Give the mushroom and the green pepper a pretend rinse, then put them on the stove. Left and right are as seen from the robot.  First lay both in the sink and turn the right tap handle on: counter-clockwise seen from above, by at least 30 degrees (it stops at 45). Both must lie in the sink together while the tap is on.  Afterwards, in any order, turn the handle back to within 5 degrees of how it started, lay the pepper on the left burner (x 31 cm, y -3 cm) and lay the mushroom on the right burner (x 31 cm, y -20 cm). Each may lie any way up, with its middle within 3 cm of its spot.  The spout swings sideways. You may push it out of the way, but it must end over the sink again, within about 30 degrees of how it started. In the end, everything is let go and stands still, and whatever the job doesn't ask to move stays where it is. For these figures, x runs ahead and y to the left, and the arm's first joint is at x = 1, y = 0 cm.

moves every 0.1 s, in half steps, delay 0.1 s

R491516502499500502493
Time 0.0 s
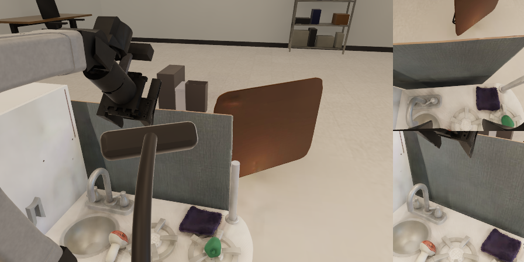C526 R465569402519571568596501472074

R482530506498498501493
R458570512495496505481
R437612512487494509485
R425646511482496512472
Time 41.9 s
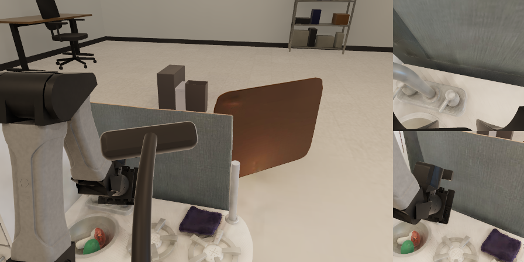C526 R447634414494565576600506503056

R500550506
R500548508
R501528519
R501516527
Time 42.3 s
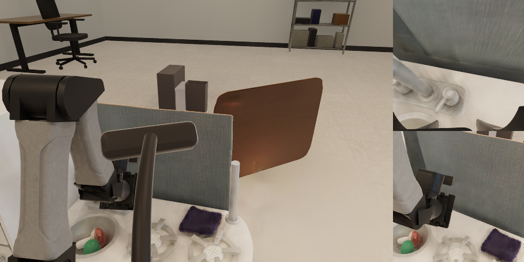C526 R447640414494566575600506502056

R501512527
R501516521
R498518516
R494522509
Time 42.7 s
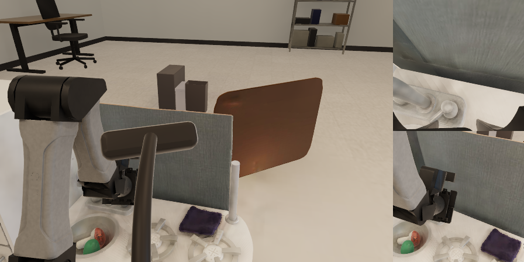C526 R447639419494564577600506503056

R491526502494502500500
R491530496492502500500
R489532495492502500500
R487530494492502500500
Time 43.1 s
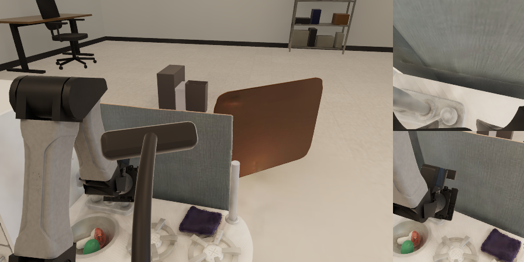C526 R447638421494562578600506503056

R485530496492502500500
R485530494492502500500
R489530495492504500500
R491530494492504500500
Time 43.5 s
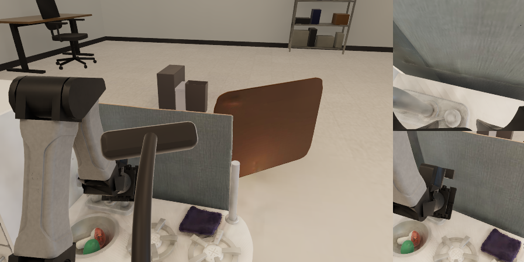C526 R446638422493562578600506504056

R494530492492504500500
R494530490492504500500
R494530490492504500500
R496526491492504500500
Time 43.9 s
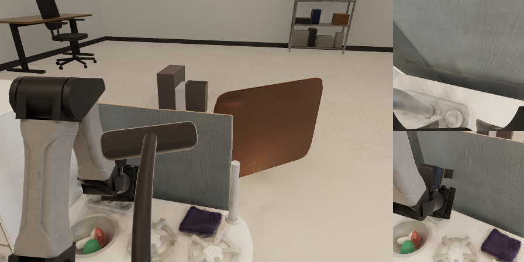C526 R445639422493563578600506503056

R500516494
hold
hold
hold
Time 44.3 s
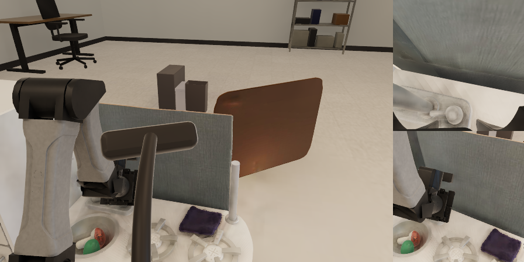C526 R445642421495565576600506502056

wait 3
R498498493
R499496487
R500486477
R500474467
R503460464
R509446467
